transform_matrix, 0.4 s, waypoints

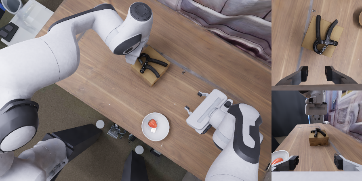R 586 -205 171, 17 83 -54, 98 -20 0, 77. L 663 151 191, -1 3 -100, -97 -23 0, 35. Camera 395 -4 961, 12 6 -99, 53 -85 1
right matrix: 0.111 0.979 0.171 0.586 0.524 -0.204 0.827 -0.205 0.845 -0.002 -0.536 0.171; gripper: 0.077
left matrix: 0.231 -0.973 -0.011 0.663 -0.973 -0.231 0.026 0.151 -0.028 0.004 -1.000 0.191; gripper: 0.035

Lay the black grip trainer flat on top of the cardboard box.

right matrix: 0.112 0.979 0.171 0.586 0.523 -0.204 0.827 -0.205 0.845 -0.003 -0.535 0.171; gripper: 0.078
left matrix: 0.229 -0.973 -0.006 0.607 -0.973 -0.229 -0.001 0.228 0.000 0.006 -1.000 0.209
